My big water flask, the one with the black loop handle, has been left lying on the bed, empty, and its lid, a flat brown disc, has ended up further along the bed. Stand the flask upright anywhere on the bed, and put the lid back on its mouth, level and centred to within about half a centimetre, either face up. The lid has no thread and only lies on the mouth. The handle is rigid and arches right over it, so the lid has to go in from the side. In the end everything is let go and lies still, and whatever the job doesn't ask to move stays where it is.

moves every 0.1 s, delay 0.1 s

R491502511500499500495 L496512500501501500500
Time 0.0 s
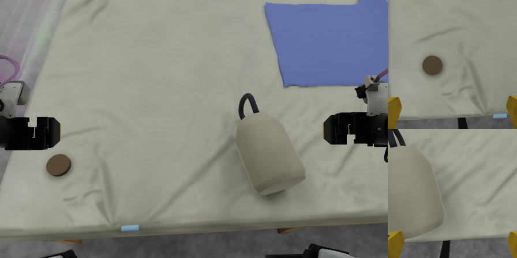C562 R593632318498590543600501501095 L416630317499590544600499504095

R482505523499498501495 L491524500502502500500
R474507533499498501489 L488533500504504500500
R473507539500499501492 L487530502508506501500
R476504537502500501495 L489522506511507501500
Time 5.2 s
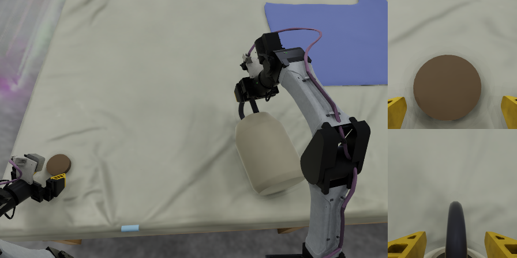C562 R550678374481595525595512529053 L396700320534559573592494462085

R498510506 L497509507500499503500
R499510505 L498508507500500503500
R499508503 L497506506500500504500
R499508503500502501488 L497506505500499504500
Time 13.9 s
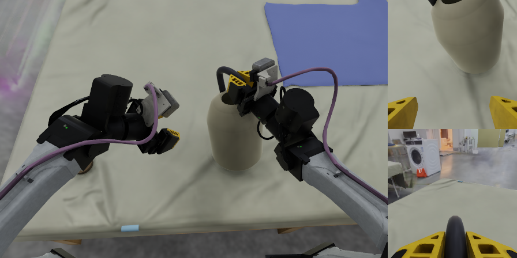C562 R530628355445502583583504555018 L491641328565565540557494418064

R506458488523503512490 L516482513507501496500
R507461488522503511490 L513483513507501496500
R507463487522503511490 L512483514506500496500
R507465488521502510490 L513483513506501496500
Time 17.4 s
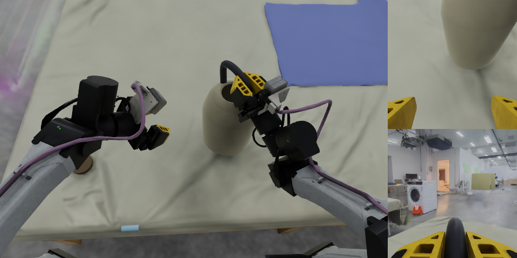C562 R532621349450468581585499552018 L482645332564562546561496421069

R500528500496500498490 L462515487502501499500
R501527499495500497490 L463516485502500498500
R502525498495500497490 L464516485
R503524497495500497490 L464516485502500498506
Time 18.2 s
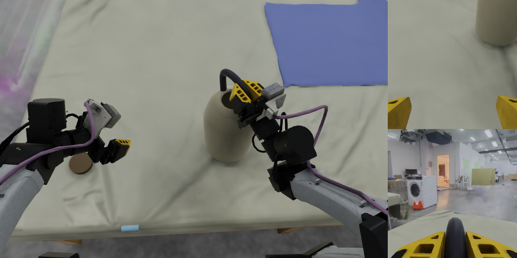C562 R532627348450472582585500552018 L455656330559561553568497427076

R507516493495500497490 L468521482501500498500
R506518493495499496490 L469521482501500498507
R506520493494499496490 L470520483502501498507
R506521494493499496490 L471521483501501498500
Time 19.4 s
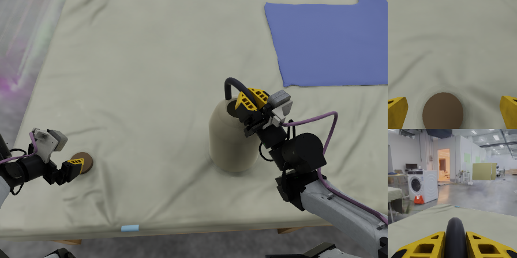C562 R535628343449477583585500553018 L417677324548562563581498441082

R506520497494500497490 L488525490502499497500
R506521498494500497490 L492521490502499496500
R505521498495500497490 L496514492502500496500
R505522499494500497490 L501513492502500496500
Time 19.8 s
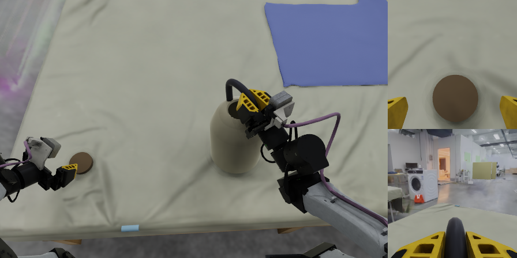C562 R535628342449477583585500553018 L411685323545562565583499444082

R505521499494500497490 L505513492501500496500
R505520499495500497490 L506514492500500495500
R505521499495500497490 L505513492500499495500
R505521499495500497490 L504512492500499495500
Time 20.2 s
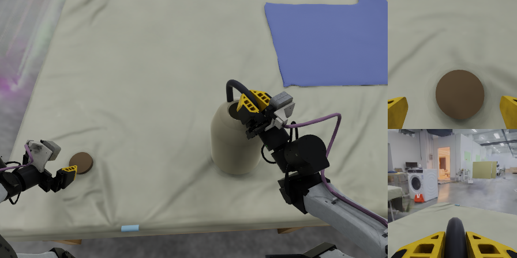C562 R536628341448478583585500553018 L409688323543561566583500445082

R504520499494500497490 L505512491500499494500
R503520501494500497490 L505513491499499494500
R501520502494500497490 L506511491499499494500
R500520503494500497490 L508507491499499494500
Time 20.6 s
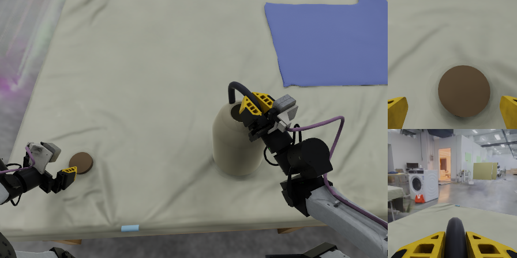C562 R537628340448477582585499553018 L408691323542561567584501446082

R500520503494501497490 L508505491499500494500
R499520503493501497490 L508504491499500494500
R499519504493501497490 L509504491499500494500
R499519504493501497490 L509504491499500494500
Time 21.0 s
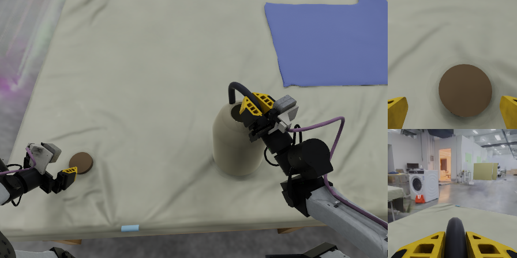C562 R537628340448477582584499553018 L408692323542561568584502446082

R499519504494501497490 L508503492499500494500
R499518504494501497490 L506500495499500496500
R499518504494501497490 L504499497
R499518504494501497490 L503500498
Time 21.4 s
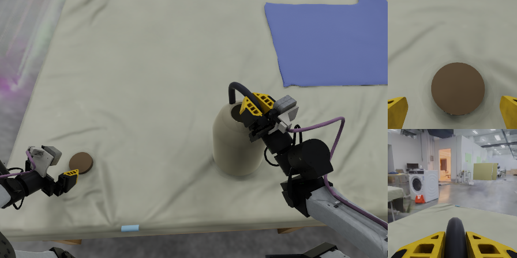C562 R537628340448477582585499553018 L409692322544559567584498446082

R499518504494501497490 L502500498
R499517504494500497490
R499517503494500497490
R499517503494500497490
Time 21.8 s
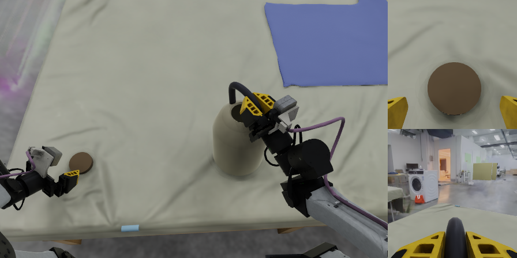C562 R537628340448477582585499553018 L410693321545559567584496446082

R499516503494500497490
R499516503494500497490
R499516503495500497490
R499516503495500497490
R499515503495500497490
R499515503495500497490
R499513503495500497490
R499513503496500497490
R499513503496500497490
R503512496498500499490 L502510503
R507512491501500501490 L504518506
R507511491 L504519506
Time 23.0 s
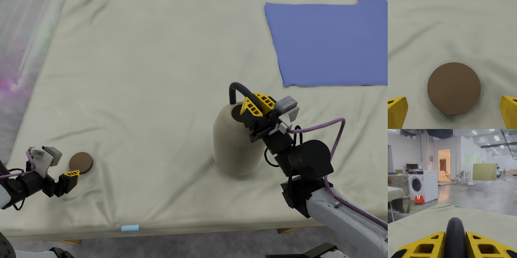C562 R538628339449476582585499553018 L410693321545559567584496447082

R507510490502500502490 L503522507
R507510491502499502490 L500519508
R507509491502499502490 L499518508
R506508493502499502490 L499517508
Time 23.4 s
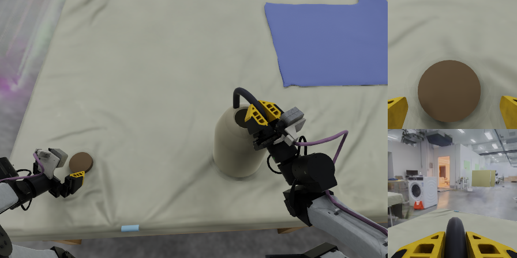C562 R541629334450470581585499552018 L412698322546559567584495446082

R504507493502499501490 L499515507
R503506493502499501490 L499515506
R502504495 L499513505
R502504496501499501490 L499514504
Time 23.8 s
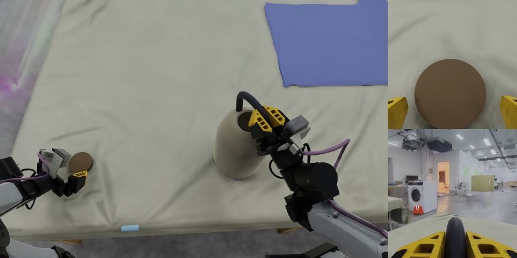C562 R542630332451466580585499552018 L413701323546558567584496446082

R503504495502499501490 L499514504
R503504495502499502490 L499515504
R501502496 L499512503
R500500496 L499509502
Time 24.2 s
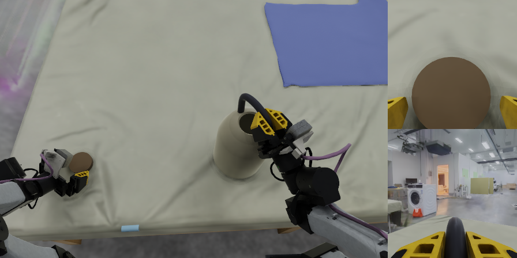C562 R544630330452463580586500552018 L413703324546558567584496446082

R500500497 L499507501
R499503498 L499508501
R499504498 L500508501
R499504498 L499507501
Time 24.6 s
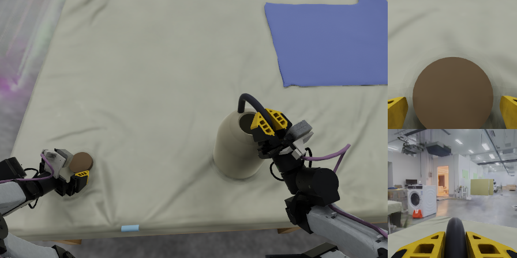C562 R544630330452463579586499552018 L413703325545558568584496447082

R499504498 L500506500
R499504498 L499504500
R499504499 L500502500
R499504499
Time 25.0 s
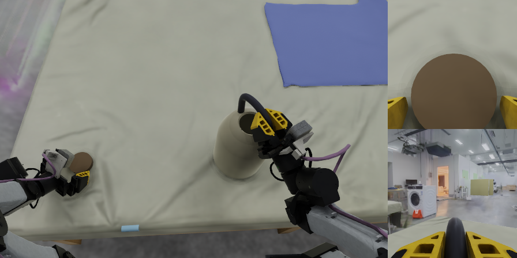C562 R544630330452463579586499552018 L413705325544559567585497447082

R499504499
R499504498
R499504498499498500531 L500501499500500499481
R499504499499498500531 L500501499500500499481
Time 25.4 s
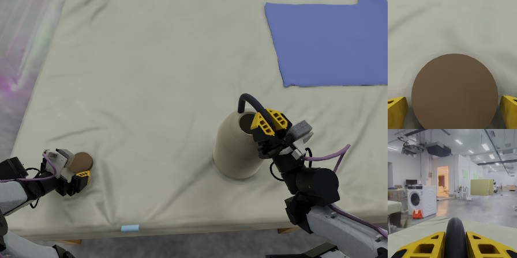C562 R544631330452463580586499551020 L413705325544559567585497447079

R499501498500498500525 L500501499500500499490
R500474494509498505500 L500501499500500499494
R501461491514498507500 L501501499500500499494
R501461491514498507500 L500501499500500500494
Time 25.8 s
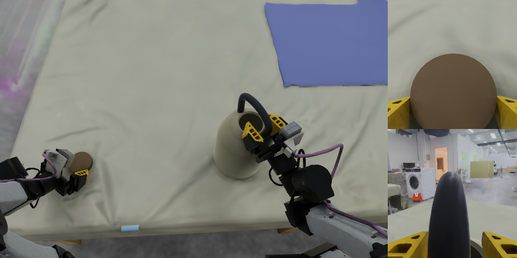C562 R543642332451477584586501551048 L413705325544559567585497447070

R501463492513498506500 L501501499499500500504
R502469493511499506500
R502479495508499504500
R502490497504500503500
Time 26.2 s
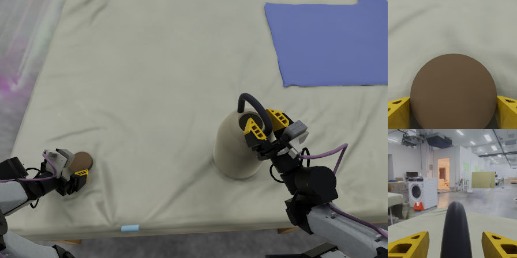C562 R543634331450468580585499552048 L413705325544559568585497447070

R501496499
hold
R500502501
R500503501
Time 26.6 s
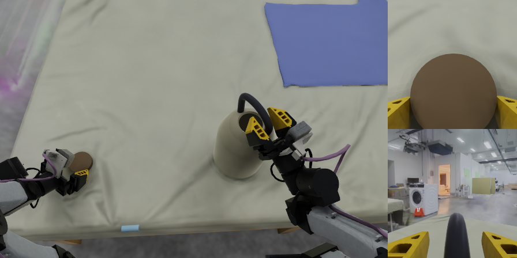C562 R544631330451464579585499553048 L413705325544559568585497447070

R499503501
R499503501
R499503501
R500503501
R500503501
R500503501
R499503501
R499503501
R500503501
R501502501
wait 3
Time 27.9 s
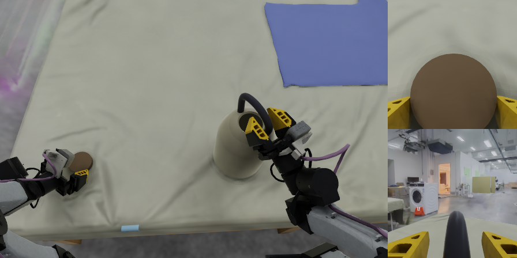C562 R544632330450465579585500553048 L413705325544559568585497447070

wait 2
R503496495494500496500 L499496500
R506492491488500492500 L499492500
R508488486484500489500 L499488500
R508494488479500486500 L499485501
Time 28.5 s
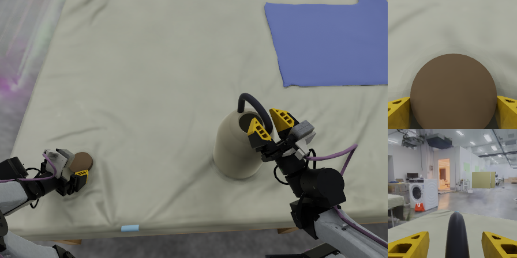C562 R545628327451468581585500552048 L413705325544560567585497447070

R505515494472499482500 L498482503
R503530497467499479500 L498481505504501500500
R504533494466498479500 L496481508506501500500
R505531489467498480500 L495482510507501501500
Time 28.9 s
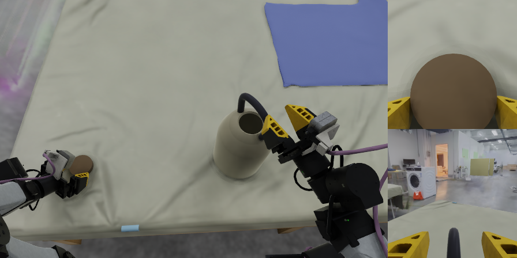C562 R549619323449485585586500551048 L414704322544563563585492448070

R508525484470498481500 L494483512508501501500
R508522481473498483500 L494482513508501502500
R507520483478498486500 L494482513509501502500
R506517484483497489500 L493482513509501502500
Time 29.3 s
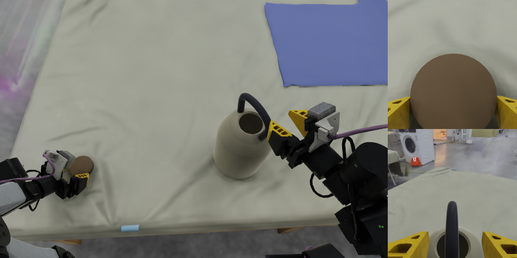C562 R551621320450516585586501551048 L414704322545564563585492448070

R506513485487497491500 L494484512508501501500
R505509487490497493500 L496488509507501501500
R503504488492497494500 L499492506505501500500
R503502489493497495500 L500495503503501500500
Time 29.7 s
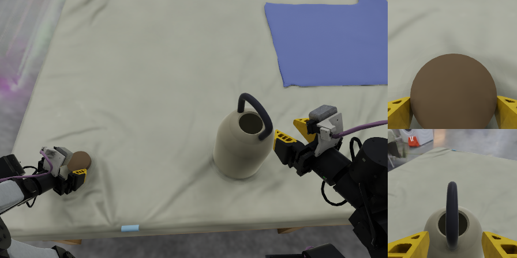C562 R553623316451530582586501551048 L413701324544561566585496447070

R503500489494498495500 L501498501
R503500491495498496500
R501500493496498497500
R500501496498498498500
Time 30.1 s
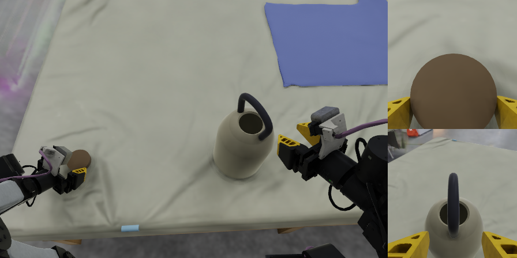C562 R554623313452537580586501551048 L413700325545559567585497447070

R499500498
hold
R499497500
R499497500
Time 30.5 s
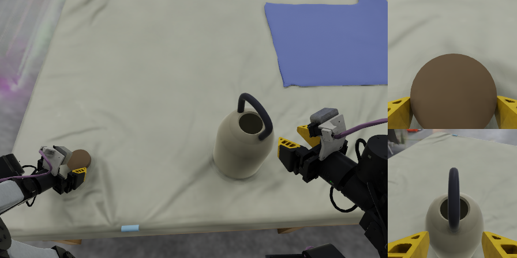C562 R555624312453540579586502551048 L413700325545559567585497447070

R499496500
R498497499
R499497500
hold
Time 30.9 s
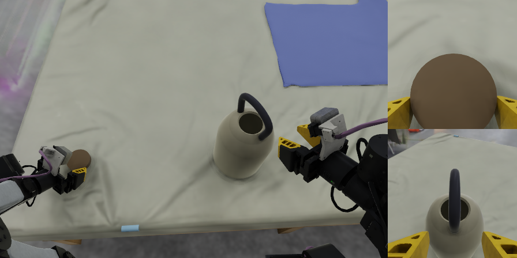C562 R555623312452539578585501552048 L413700325545559567585497447070

hold
hold
hold
L506486499500501500500
L512472498
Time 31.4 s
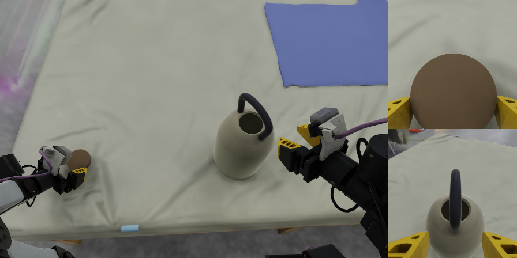C562 R554623312451539578585501553048 L413700325544559567585497447070

L524457497500503499500
L533452495498505498500
L541455492495505497500
L544458489493504497500
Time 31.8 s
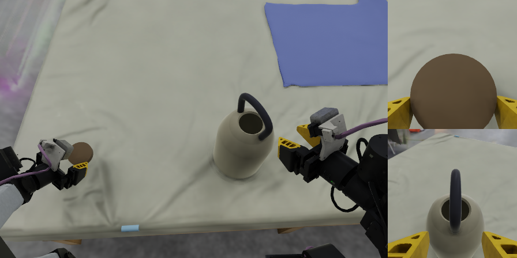C562 R554623312451539578585501553048 L420684325547556568581503442070

L548463487492504497500
L548466487491503497500
L548468488491502498500
L547470490492501499500
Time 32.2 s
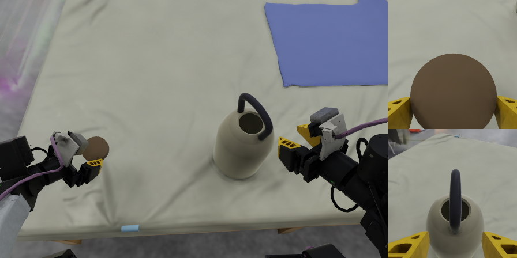C562 R554623312451539578585501553048 L437669321554555563575502434070

L548471492493501500500
L547471494493500500500
L541475498494499501500
L535479501495497501500
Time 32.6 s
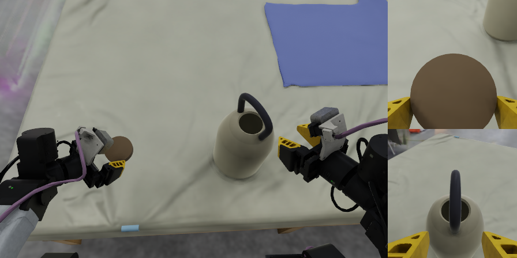C562 R554623312451539578585501553048 L456659317561557555568499426070

L530482503497496502500
L530483504498496502500
L532482506499497502500
L532483508499497502500
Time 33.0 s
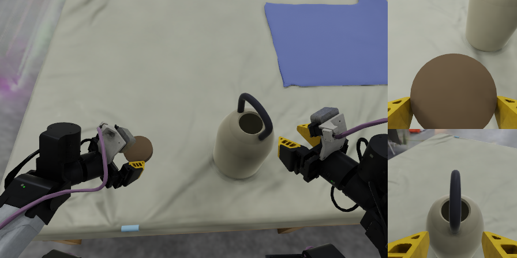C562 R554623312451539578585501553048 L469652314563558551564497423070

L533484509499497502500
L534484510499498502500
L535484511500498501500
L537485512501498501500
